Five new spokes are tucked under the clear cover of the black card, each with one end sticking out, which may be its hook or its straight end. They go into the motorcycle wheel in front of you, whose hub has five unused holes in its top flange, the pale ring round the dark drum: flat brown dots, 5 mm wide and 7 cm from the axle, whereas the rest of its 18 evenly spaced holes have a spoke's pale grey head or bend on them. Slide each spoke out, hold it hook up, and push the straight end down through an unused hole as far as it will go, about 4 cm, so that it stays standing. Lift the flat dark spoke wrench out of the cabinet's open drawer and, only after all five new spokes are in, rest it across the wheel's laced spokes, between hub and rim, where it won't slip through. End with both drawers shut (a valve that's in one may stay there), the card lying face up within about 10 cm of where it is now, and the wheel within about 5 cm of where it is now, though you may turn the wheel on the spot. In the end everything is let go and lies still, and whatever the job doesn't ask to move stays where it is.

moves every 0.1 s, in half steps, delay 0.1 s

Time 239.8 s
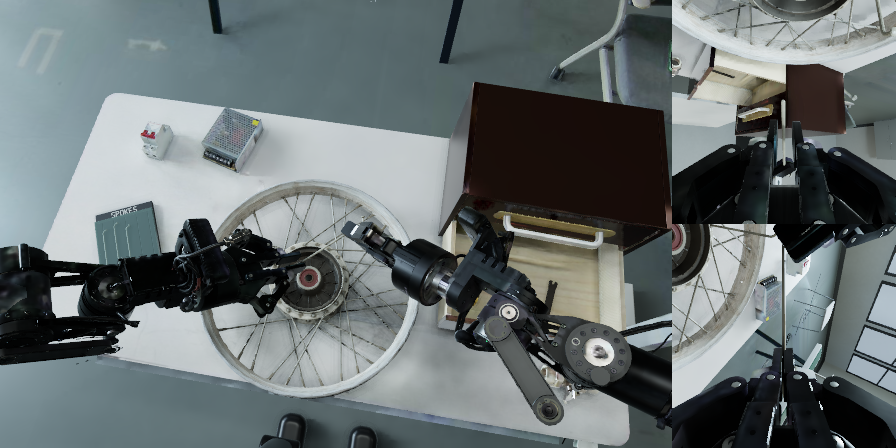C569 R502668315436550558448416515002e593615245 L482674301575558533542497409016e388597266

R493490516516478485499 L446460479
R492488514512484490499 L459472489
R487490517510486490499 L452486502500486502500
R479494518514480485499 L436496505497476507500
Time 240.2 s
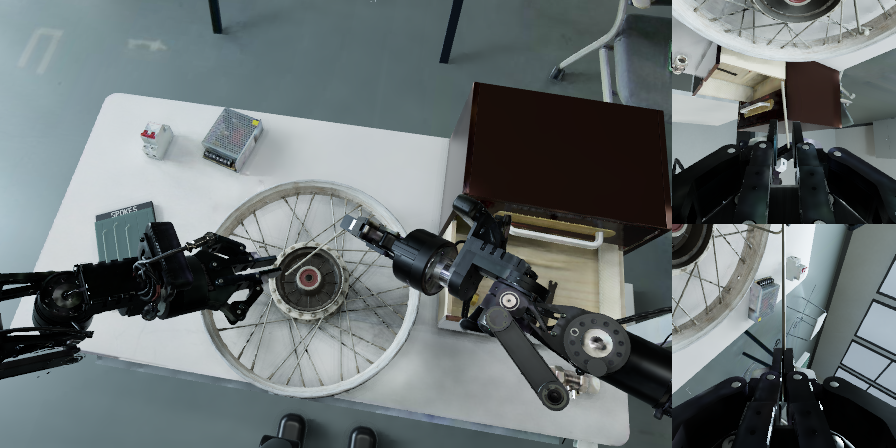C569 R501667317433551555440420501002e592614246 L474668298573558535544498410016e381594256

R479492520514484487499 L440496506497476507500
R480498514511486492499 L441502508497478505500
R477502510513484492499 L433512510497478505500
R478504512512482490499 L423516512497476507500
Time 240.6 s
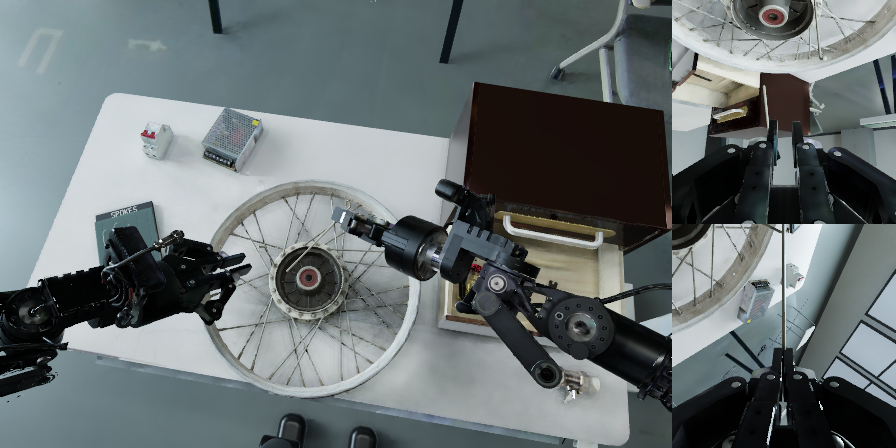C569 R497667321431551552435426486002e588612250 L461669300565562545558498419016e376593247

R483502507509488492499 L446514505497484505500
R483504509509490492499 L448518507496484503500
R479508508510484490499 L439526509495480505500
R475508508512482490499 L427532511495476505500
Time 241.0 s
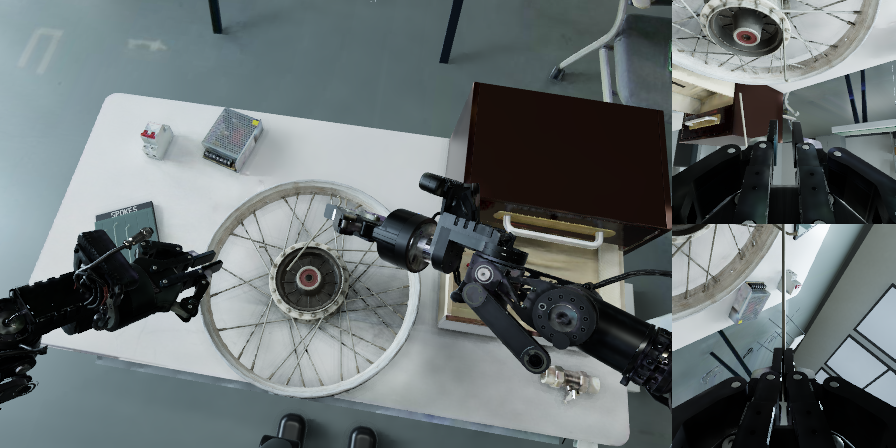C569 R494668322429552548432432474002e585612252 L450672302557565551568498427016e373593241

R483504507509488494499 L448522507497484505500
R482506503509488494499 L449526509495484505500
R481510505513486492499 L441534510495480505500
R475512506512484490499 L429540513495476505500
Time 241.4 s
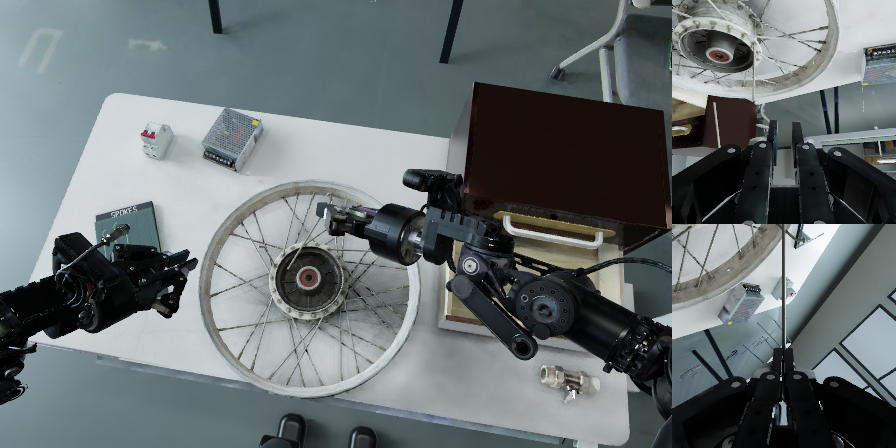C569 R490670324428552546431438462002e581613255 L439677304548568556577498436016e372593238

R482508503509488494499 L452530504494484503500
R482506503509488494499 L452530506494484503500
R481512505513486492499 L443538510495480505500
R476514504515482491499 L435546509493476505500
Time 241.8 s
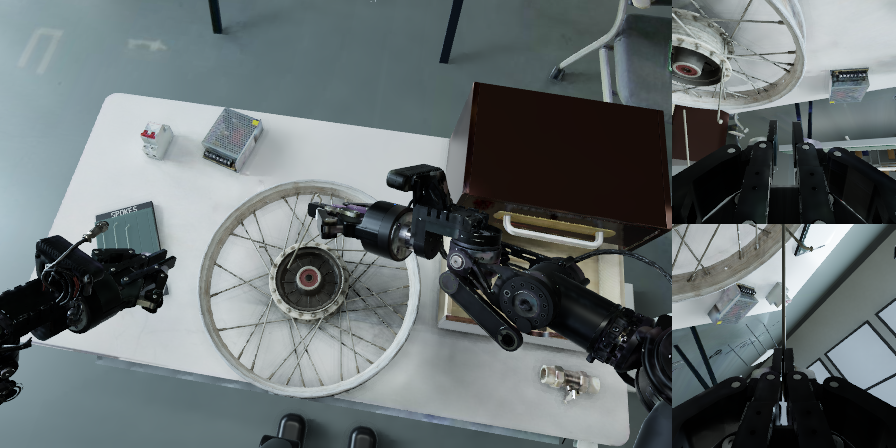C569 R487672325427553543432445451002e577613257 L428683307539570560585498447016e373593239

R482508503509488494499 L458534503494484503500
R482510503509488492499 L458534503494484503500
R476512504515482491499 L446542507492478503500
R476514504515482491499 L446544505491478506500
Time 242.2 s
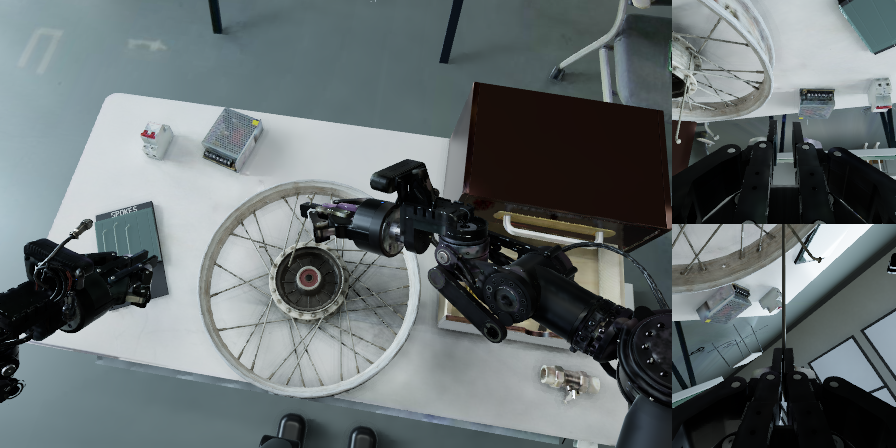C569 R483675325425553539435454439002e573614259 L419690309529573562592498460016e373595242

R474516505517480491499 L450546505491476506500
R470518505519478491499 L446550507490472504500
R476512504513484494499 L460542503492480503500
R478512504515482491499 L462542503492478503500
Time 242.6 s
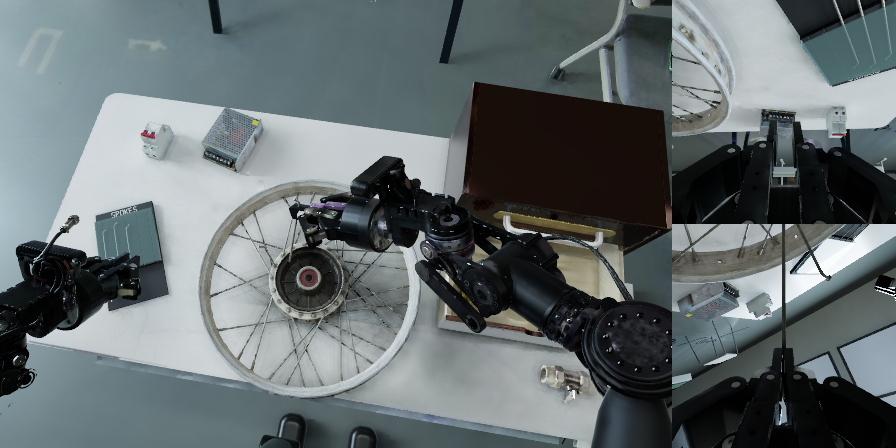C569 R479678326423554535442465427002e566616261 L409698311517577562597498476016e375597248

R478514504520476488499 L456552506490468502500
R476512504525472490499 L456558506488466502500
R478510504525472490499 L462558505488468502500
R482510503523474490499 L468554504488470502500
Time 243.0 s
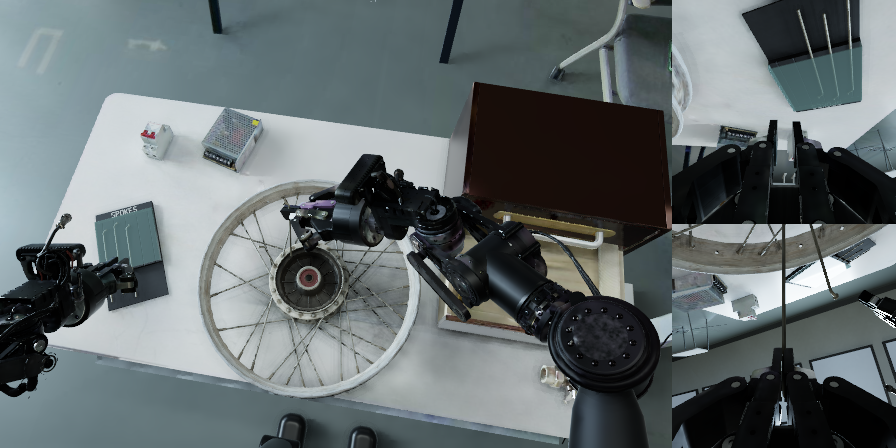C569 R476681326422555529455482413002e560617262 L400709313501581558600498501016e378602255

R484506501519478493499 L478548502490474502500
R488504502513484496499 L486536502494480499500
R494508501508492497499 L492532499494484499500
R496510501 L494528499494484501500
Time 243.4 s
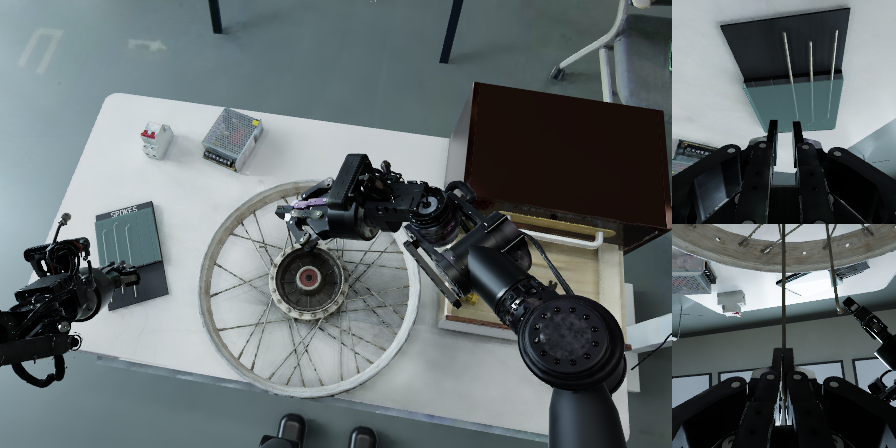C569 R474683327421556525465493407002e555619263 L396716313492585553598498517016e381607261

R498510498 L498524498496488501500
R498508500e502518498 L498520498496490499500
R500508500e501518496 L495520497496490499500
R500506502 L498518498498492500500
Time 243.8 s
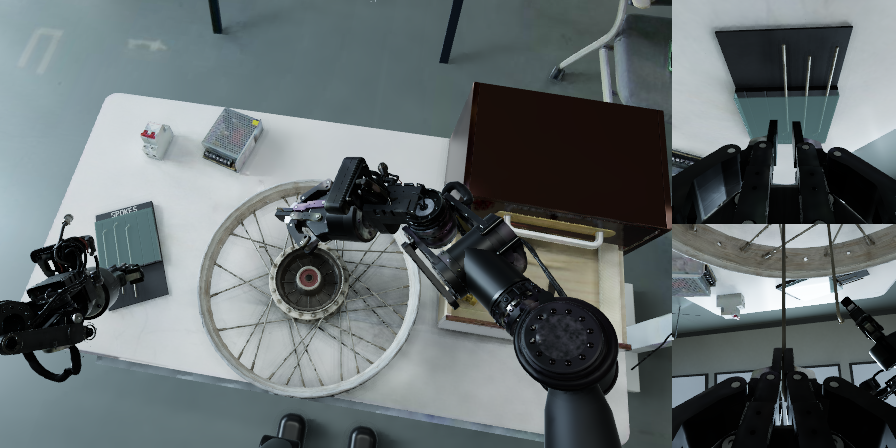C569 R474684326421556525465494406002e555621263 L395720314488586550597498526016e383610263

R500508502 L498512498
R498512500 L500506498
R498508498
R498504498
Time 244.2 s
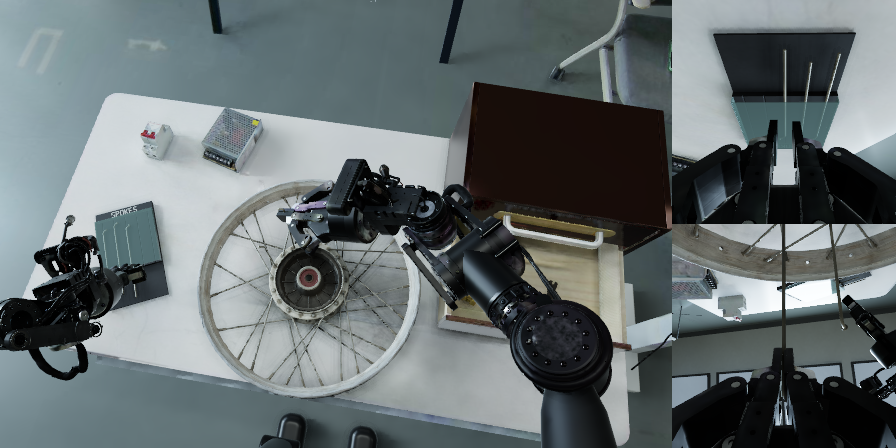C569 R474686327421556526465494407002e554623262 L395722314487586549596499527016e384611264

hold
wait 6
R499502504
R495502507
R495504505
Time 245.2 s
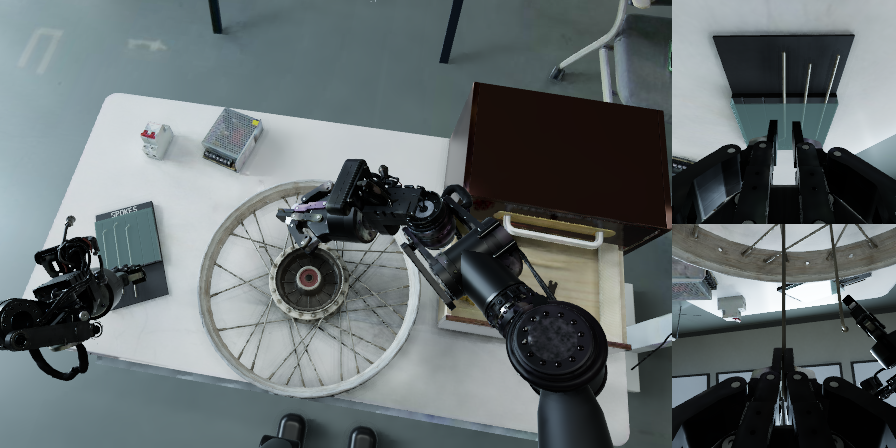C569 R474686328421556526465494407002e553623262 L395722313487586549596499527016e384611264

R498506500
R500508500
R500508500
R500508500
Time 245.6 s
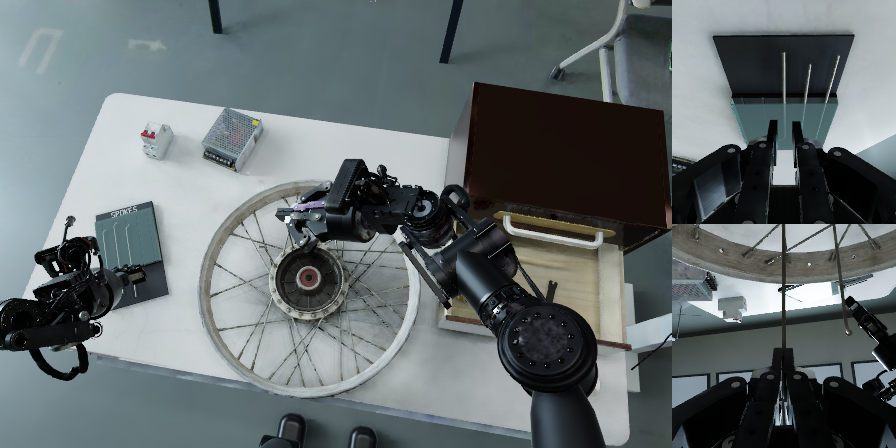C569 R473688328421556526465494407002e552625262 L395722313487586549596499527016e384611264

R502508500
R500508502
R501508504
R499506504
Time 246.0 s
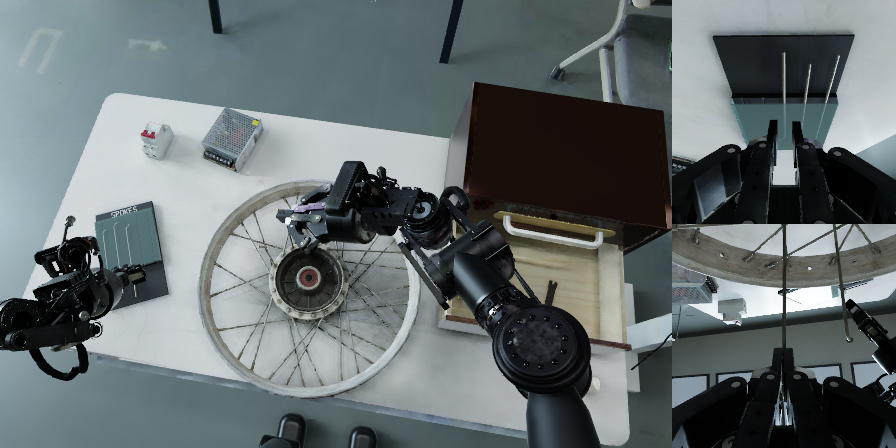C569 R473689328421556526465494406002e551626262 L395722313487586549596499527016e384611264

R499506504
R500508500500500502499
R502512498503500504499
R501510496
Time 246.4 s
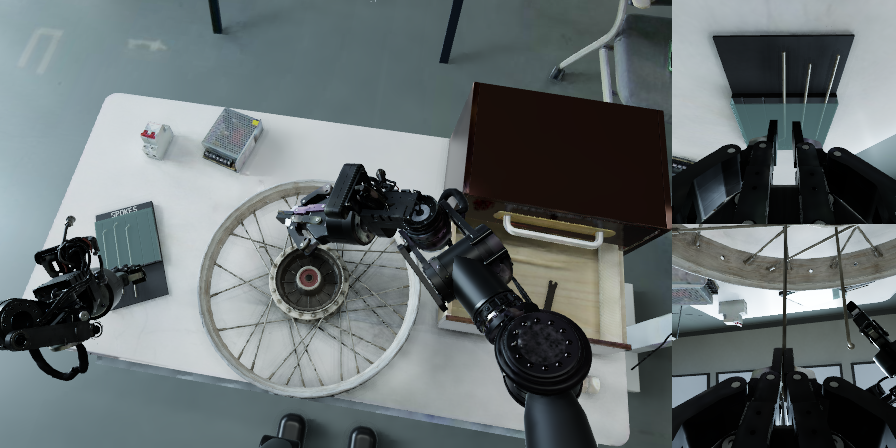C569 R473691328421555526465495406002e552629261 L395722313487586549596499527016e384611264

R501510496504500501499
R503510495506500501499
R505512495506502501499
R505512495506502501499
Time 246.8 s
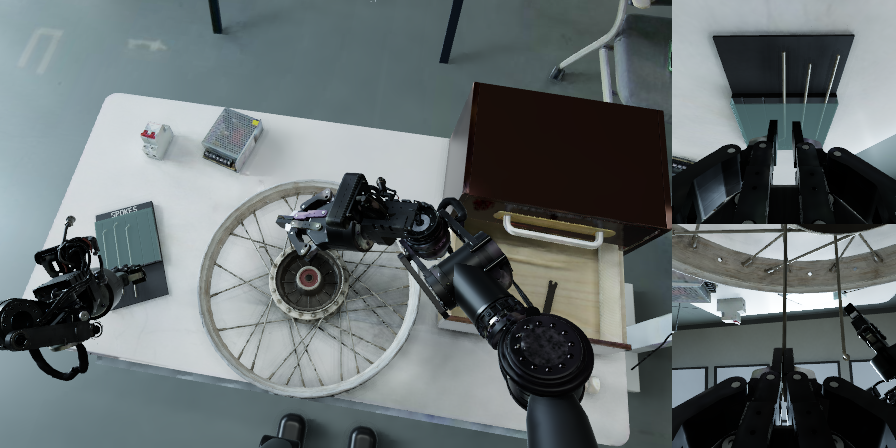C569 R473693326420553528466498406002e553631260 L395722313487586549596499527016e384611264

R507514495506500501499
R507514495
R506514497502502502499
R504514499
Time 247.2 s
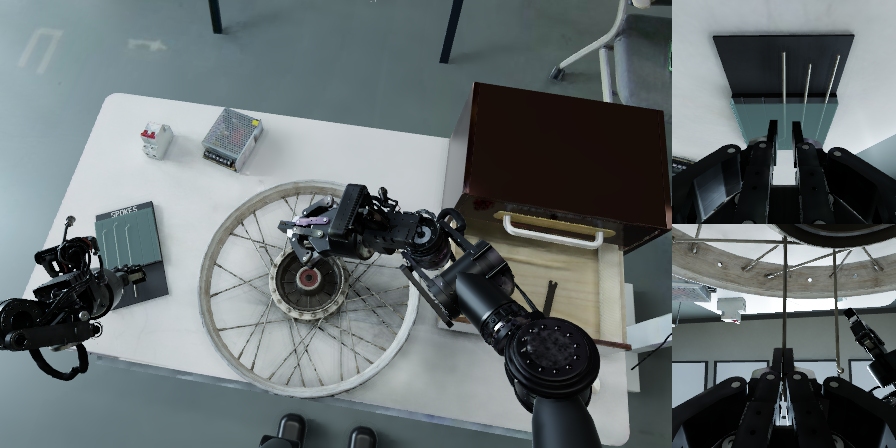C569 R473695325419551530466501406002e555633259 L395722313487586549596499527016e384611264

R504514499502500500499
R502514500
R500514500
R500514500
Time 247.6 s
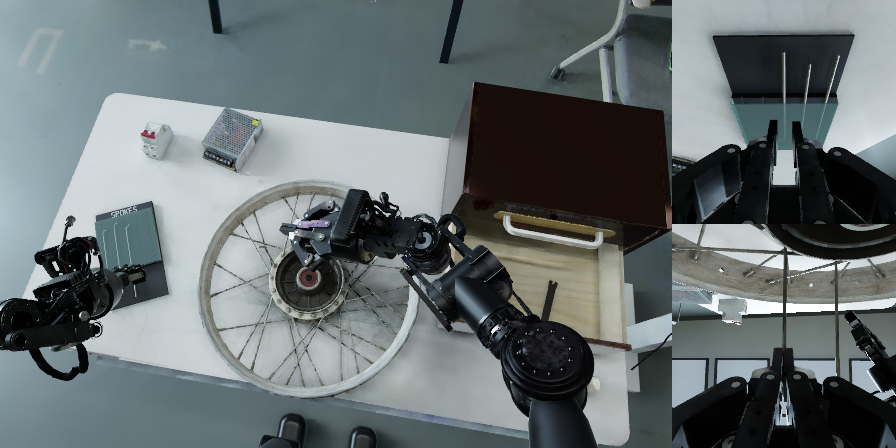C569 R474698325419551530466501406002e554634259 L395722313487586549596499527016e384611264

R500512500
R500510500
R500508500
R500508500
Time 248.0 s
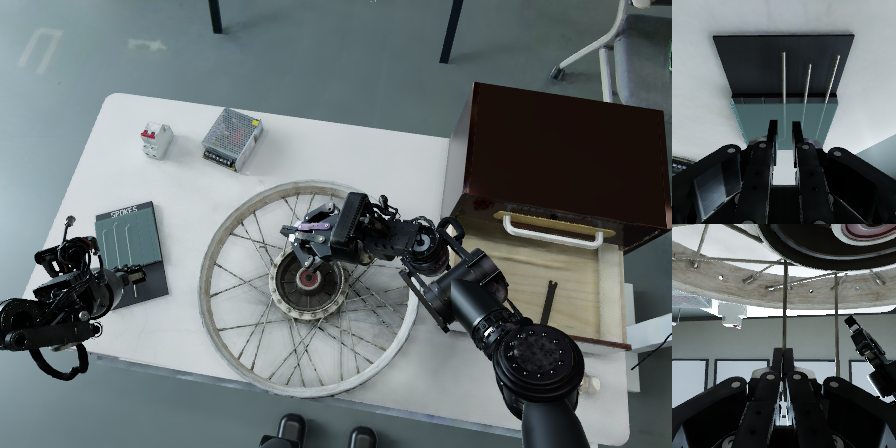C569 R474700325419551530466502406002e553636258 L395722313487586549596499527016e384611264

R500500500
hold
hold
hold
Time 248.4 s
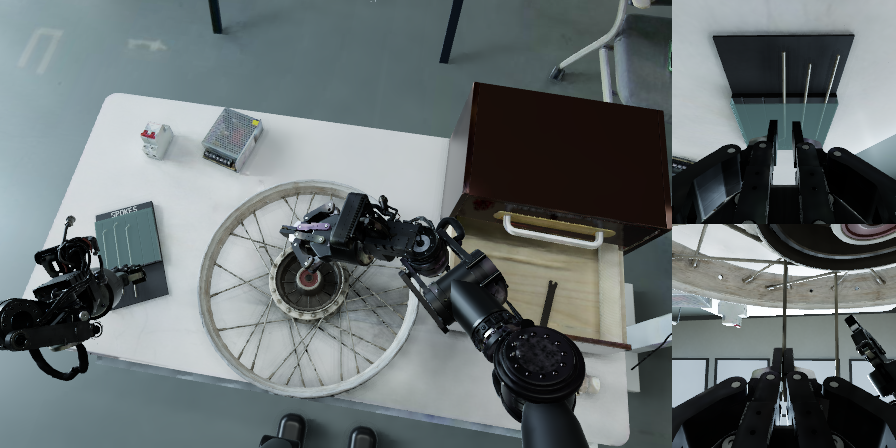C569 R474700325419551530466502406002e553636258 L395722313487586549596499527016e384611264

hold
R500500500502500500521
R500500500502500500521
R502500502500500500516
R503500504
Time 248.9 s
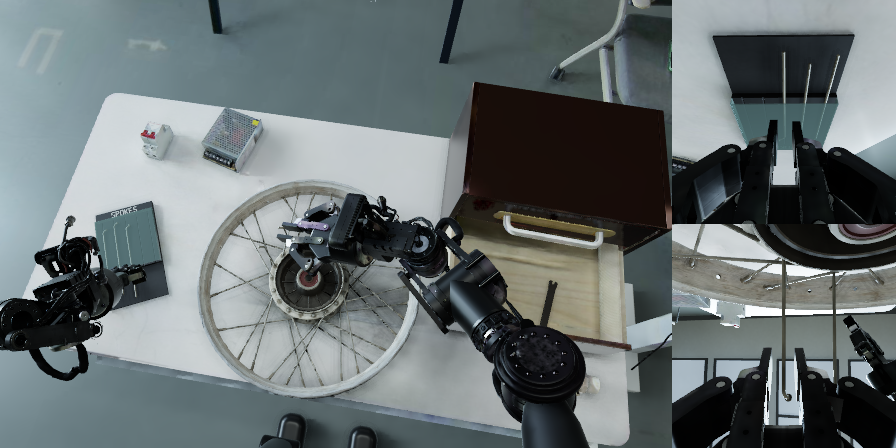C569 R474700325419551530466502406021e553636258 L395722313487586549596499527016e384611264

hold
hold
hold
R513490496 L500526500
R529482489 L500554502
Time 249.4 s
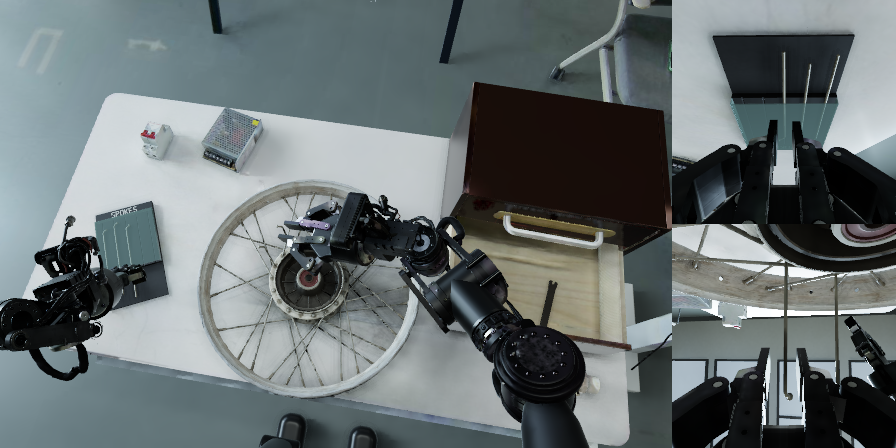C569 R474699324419551530466501406021e556635258 L395723314486586550596499528016e385613265

R555470488 L504560497
R567464486 L503552495
R550476493 L502530498
R546482496490514504509 L502520498
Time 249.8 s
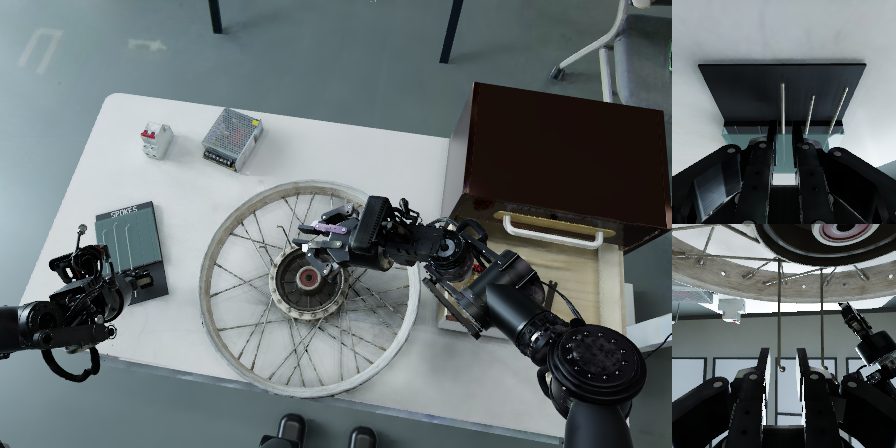C569 R483694321419551530466502406021e568631257 L395733313486586549596499528016e387620266

R547480490479524508509 L502514502
R562472485475526510506 L502512500
R568470482477524510500 L502508500
R559476488483520507500 L502504500
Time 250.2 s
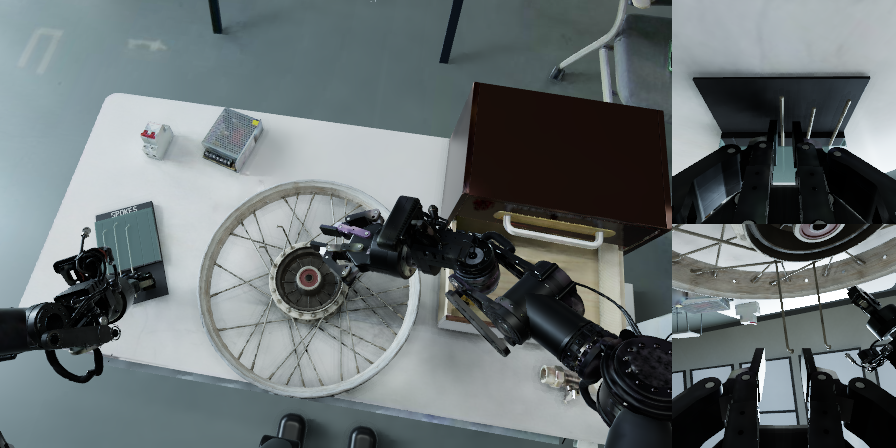C569 R493689318421551535452484414030e578628253 L395735313486586549596499528016e388622267

R533488494492510503500 L502502500500500498489
R512496500 L502500500500500498489
R504500501 L502500500500500500495
hold
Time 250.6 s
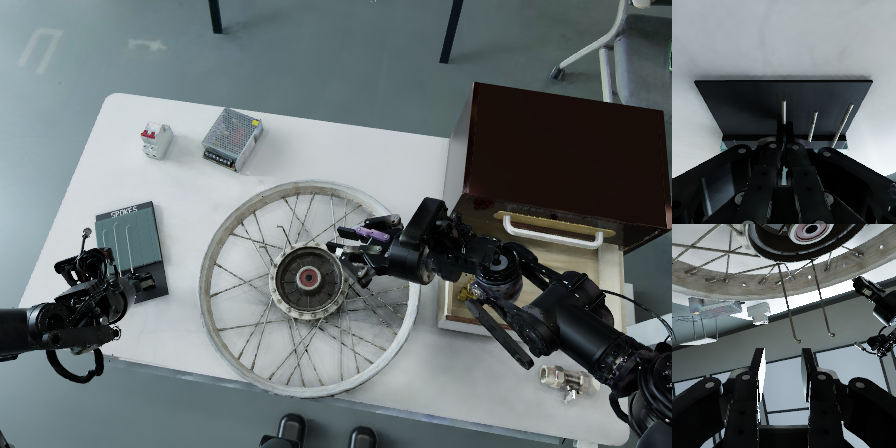C569 R496687317422551536449481416030e584626250 L395735314487586549596499528003e388623267

hold
hold
R527486491490510504500 L505500491
R552472483483518509500 L505498485498500498500
R554474484485518507500 L503500483
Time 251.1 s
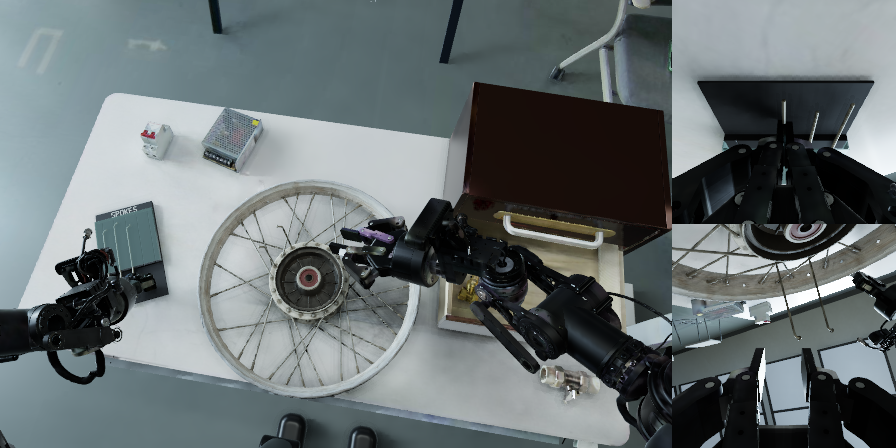C569 R501684315422550538445474421030e588624248 L396735312488586549596498528003e388623266

R554474484483518507500e543470468 L504500467
R557468478481520509500e546466461 L511500449
R554472484487518506500 L509502450
R554472482485520507500 L511500447
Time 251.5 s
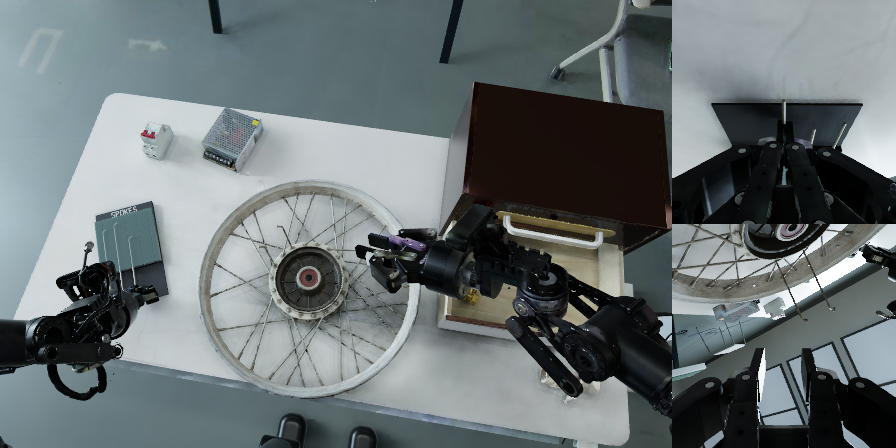C569 R511679311424550542437462432030e596619240 L398735305488587549596498528003e387622266

R557468480479522510500 L512500443498500500500
R548474483485516507500 L511502449
R544476486483520509500 L511502447e486510480
R542476483480524512500 L514500441e484514478
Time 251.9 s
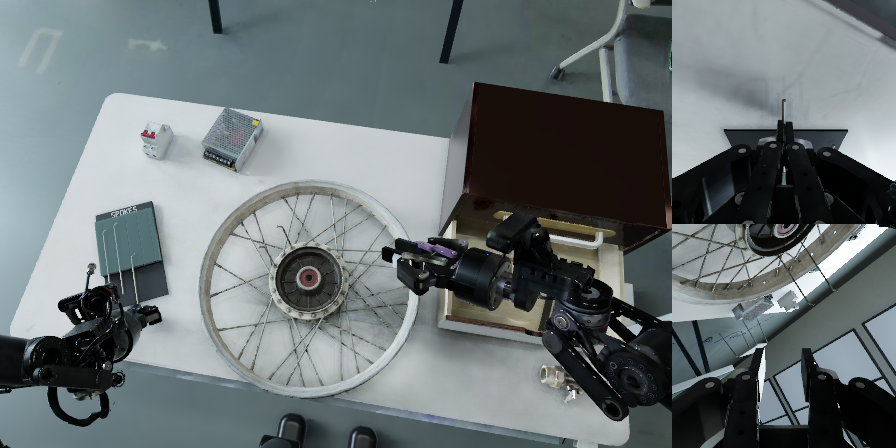C569 R520673308426550545432449447030e602615233 L401735296488586549596499527003e386623264

R532484488487516506500 L507504450
R529486489485516509500 L505502469496500501496
R529484489480522514500 L504500477
R525490492485516509500 L505500483
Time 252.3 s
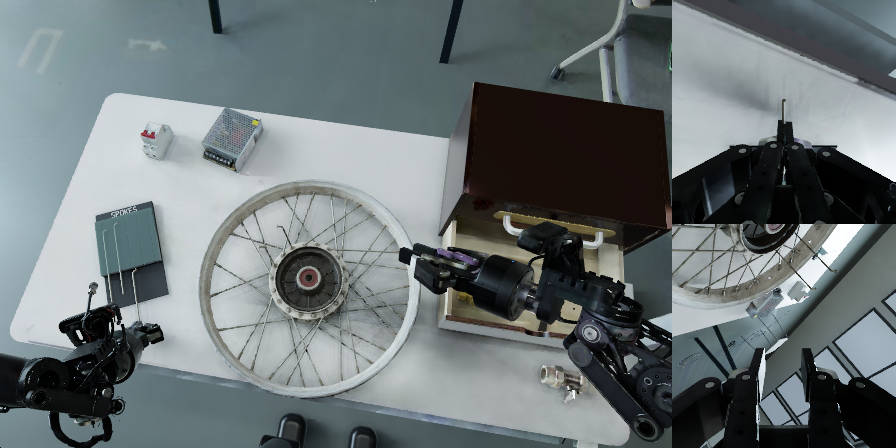C569 R526669306429550549431437465030e606612227 L403735288487587547596499528002e384625262

R519492493487514508500 L502490489e485496484
R517490493486518511500 L501480492e480488481
R517492493485518509500 L497478492
R509496494492510503500 L497488496
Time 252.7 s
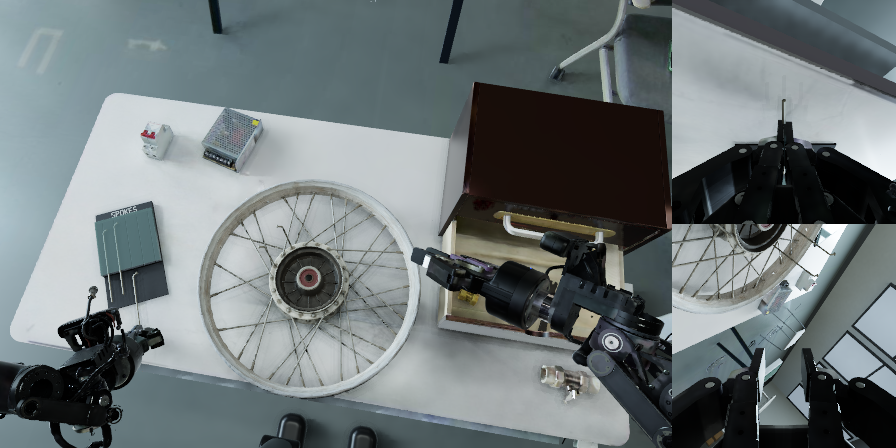C569 R529668304431551552432430479030e607610223 L403732286487587547596499527002e383624260

R508496497493510505500 L498496502
R510494496486516511500
R513494496484518511500
R513494494484520513500 Le492502487
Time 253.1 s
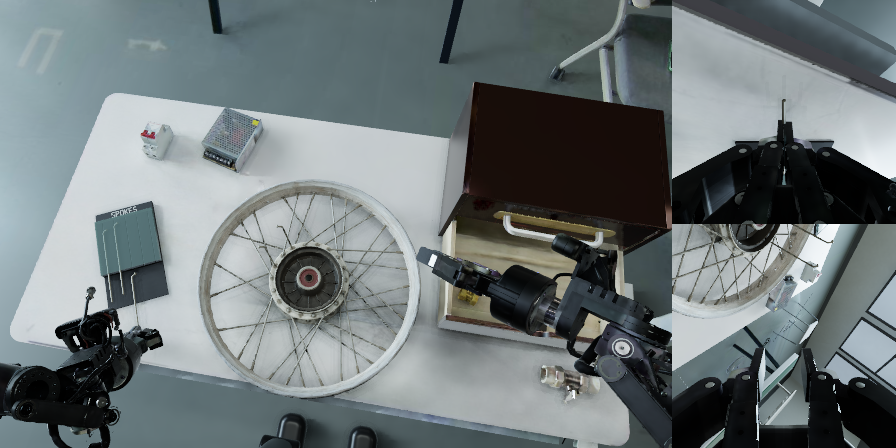C569 R531667304433551555435424492030e608609221 L403732286487587547596499527002e382623259

R513494494481526518500 Le489502486
R509498494488516510500 L495500497
R504500497 L495500497
hold
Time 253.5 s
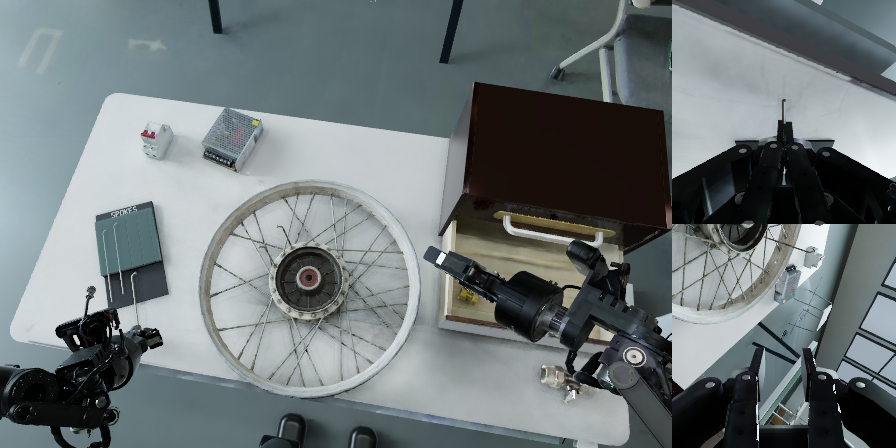C569 R533666303436550558441419505030e609609218 L403732286487587547596499527002e381623258

hold
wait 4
L507470507504510499499
L512442512506522501499
L505438515507520503499
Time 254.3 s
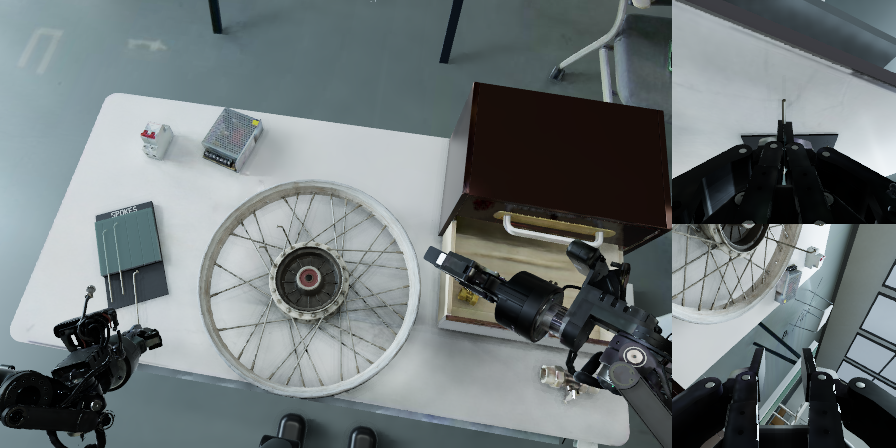C569 R533666303436551558441419505030e609609218 L405726287491586550598499519002e380620257

L512440520508518501499
L525438524508520501499
L529436525508520501499
L518456519506514501499e488474480
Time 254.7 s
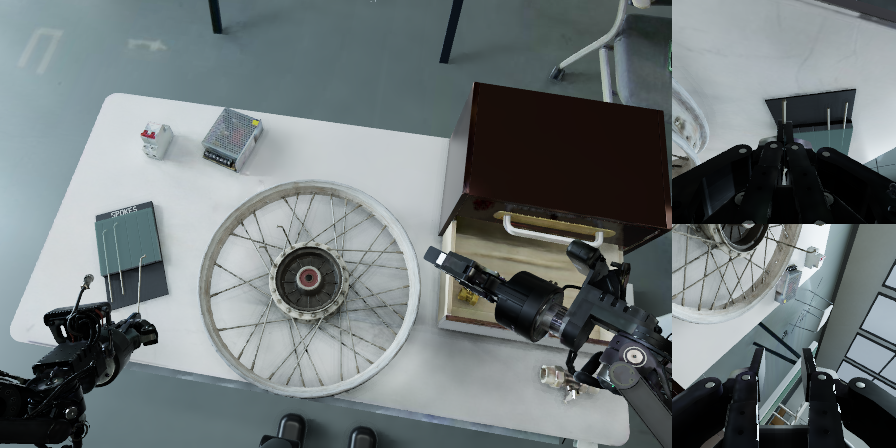C569 R533666303436551558441419505030e609609218 L410714291499584555600498504002e377611254

L522460521506514501499e491480483
L534456522506518501499
L546446530508520501499
L530462523506512499499
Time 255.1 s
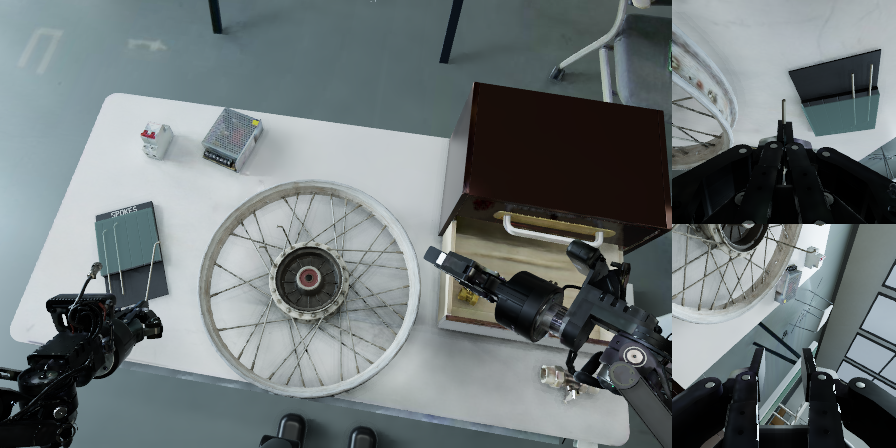C569 R533666303436551558441419505030e609609218 L417706295506582557600499492002e376606252

L534464522506514499499
L547460522506520499499
L558452530510522498499
L538466522508514499499
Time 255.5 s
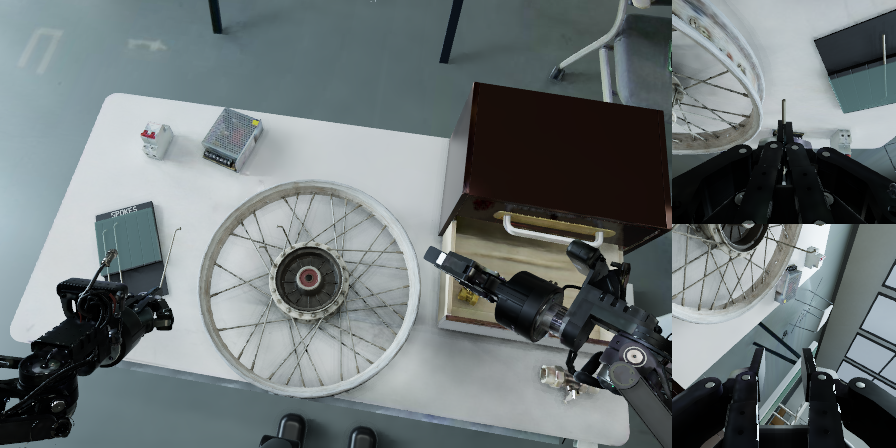C569 R533666303436551558441419505030e609609218 L425699298514579559598499479002e376603251

L540470519506514499499
L552466519506520499499
L565458523508522497499
L546470516506516497499
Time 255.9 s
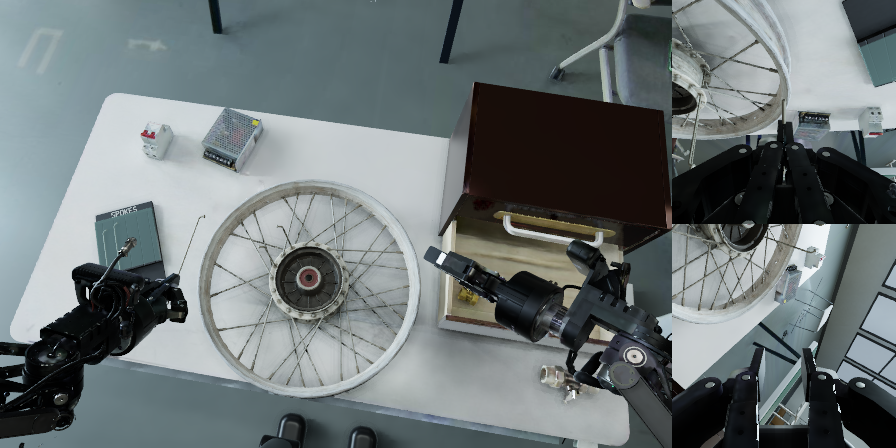C569 R533666303436551558441419505030e609609218 L435692302522577560594499467002e376602252

L547472514508516497499
L558470516508522497499
L566468515507524495499
L564468515507524495499
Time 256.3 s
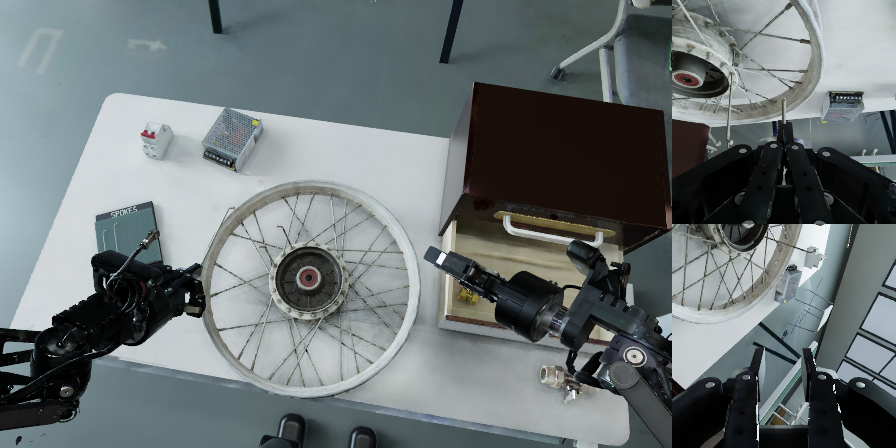C569 R533666303436551558441419505030e609609218 L445687304532574560589498454002e378601255

L566468515508528497499
L555472513508524497499
L557472510509524494499
L564472507509528494499
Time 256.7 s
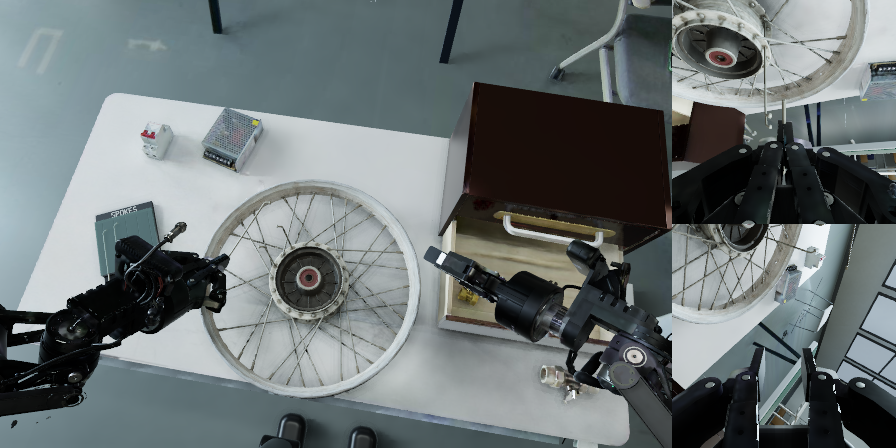C569 R533666303436551558441419505030e609609218 L457681305545570556579498439002e380600257

L550478505505522495499e516492520
R472492501498502502500 L547482504505520495499
R443482502495504505500 L557480502507526495499
R439480499497502507500 L551482501505522495499
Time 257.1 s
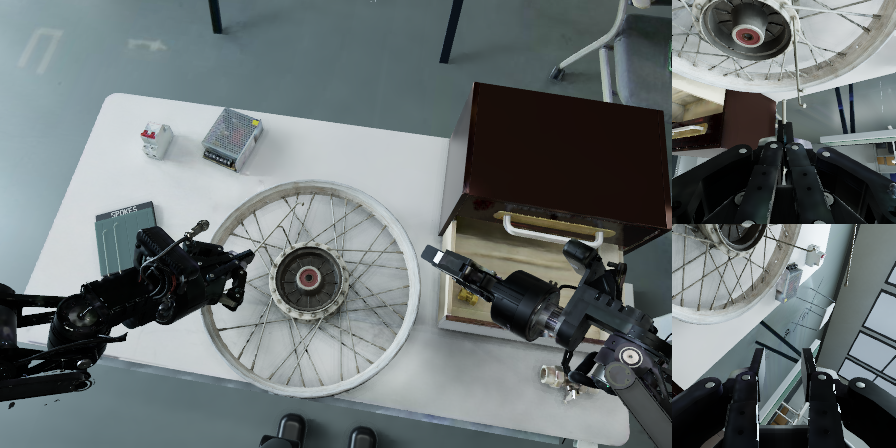C569 R529665303437551558442419508030e608609221 L468677305557566549567497426002e382600261

R437484501497502505500 L549484500505522495499
R432488504495502505500 L558484496507528493499
R440486503497500507500 L546486496505522495499
R443498512497502507500 L544498494505522493499
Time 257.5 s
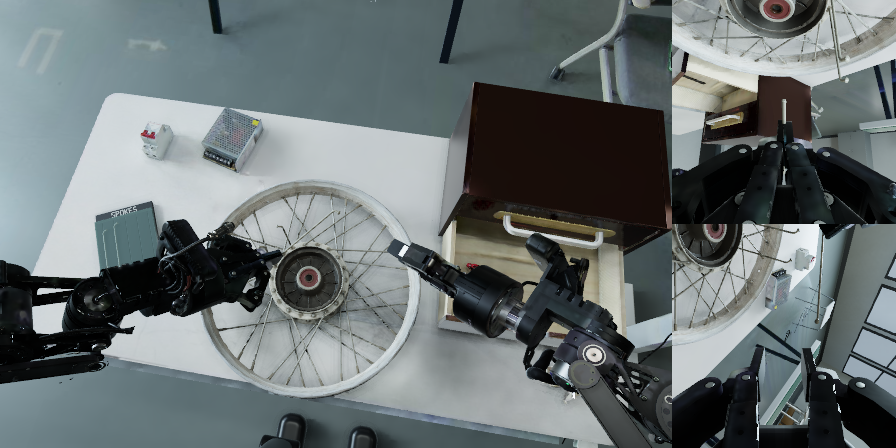C569 R517662304436550558445417511030e605612229 L478674304567562541554498416002e385600264

R441508523495504505500 L549508489505526491499
R448508517495500505500 L537512491503520495499
R460512517 L518506497500508498499
R472518523 L506502499
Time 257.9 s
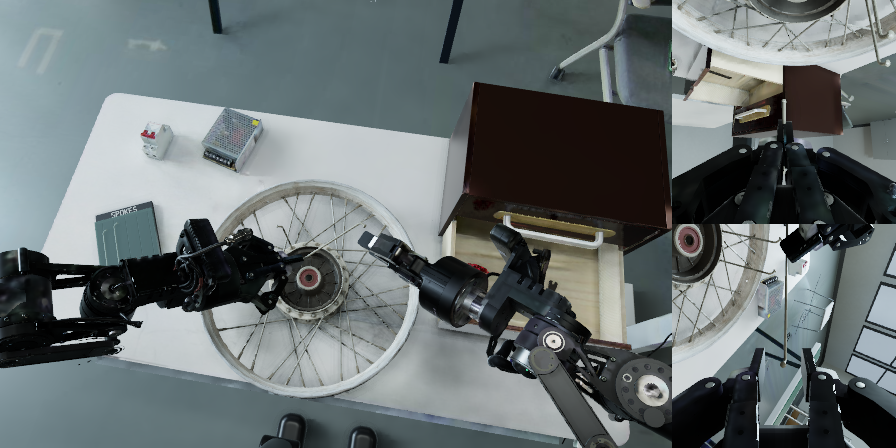C569 R508663308435550558448416514030e600615236 L484676302574558533542498409002e388602267

R473520521 L500500502
R478516516
R482514513
R488510510
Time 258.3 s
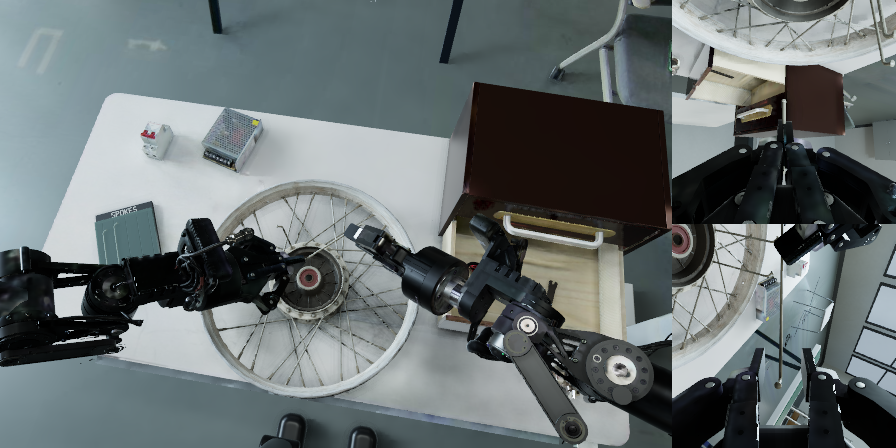C569 R504666312435550558448416514030e597618241 L485676302574558533542497409002e388602268

R489508508
R491510508
R489510508
R489510508
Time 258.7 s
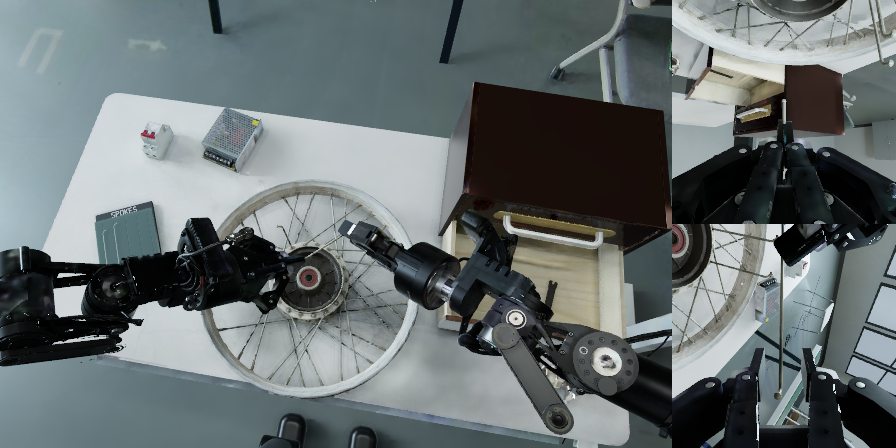C569 R502668313435550558448416514030e595619243 L484676303574558533543497410002e388602268

R491508508
R494506503500500500471
R498504500500500500471
R498504500500500500482
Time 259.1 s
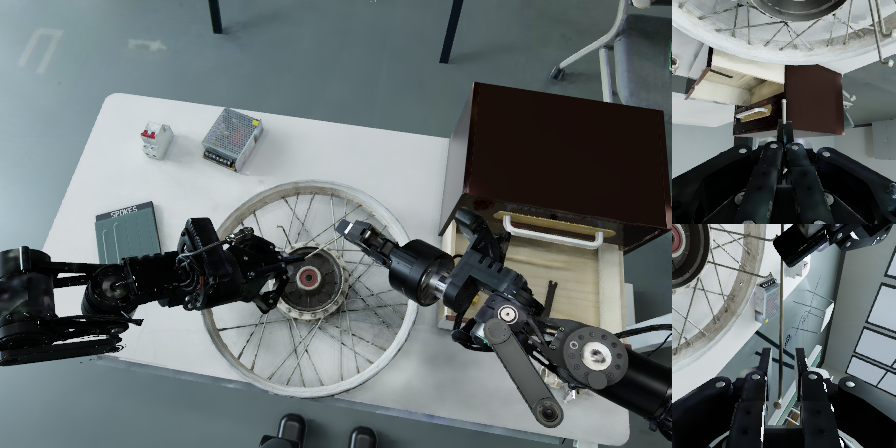C569 R501669314436550558448416514002e594620244 L485675303574558533543497410002e388602268

hold
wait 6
L502498500502502500515
L502500500502502500515
L500500500500500500512
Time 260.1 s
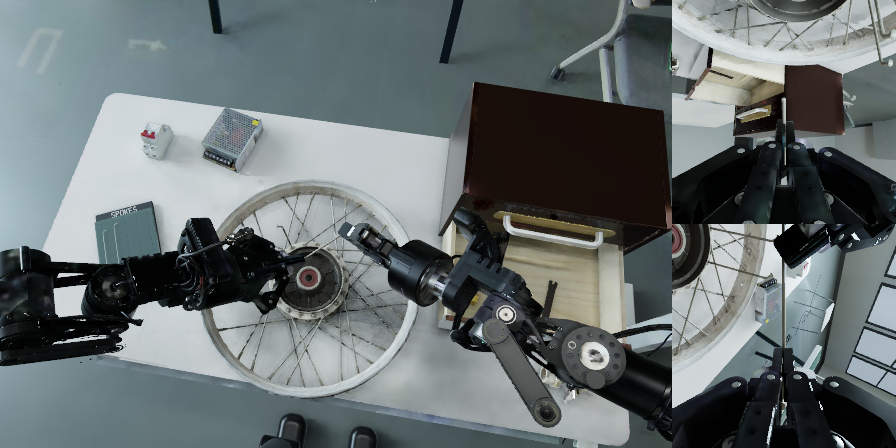C569 R501669314435550558448416514002e593620244 L485675302575558533542498409013e388602268

hold
hold
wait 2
L485490495
L472480489
